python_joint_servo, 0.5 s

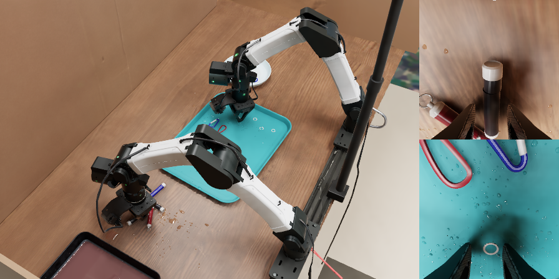R joints 19 120 80 -51 -1 -31, 357 -128 16, -1 0 -100, 77 -64 -1, 29. L joints 14 134 104 -61 0 -59, 430 352 13, -2 -1 -100, 95 -30 -1, 28. Camera -74 849 1120, 32 -57 -76, -87 -49 0
right.servo_j([0.326, 2.090, 1.402, -0.895, -0.013, -0.547])
right.gripper.move(0.029)
left.servo_j([0.238, 2.335, 1.811, -1.061, -0.004, -1.031])
left.gripper.move(0.028)

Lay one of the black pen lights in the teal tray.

right.servo_j([0.319, 2.094, 1.400, -0.894, -0.006, -0.524])
right.gripper.move(0.010)
left.servo_j([0.238, 2.334, 1.810, -1.059, -0.003, -1.030])
left.gripper.move(0.009)
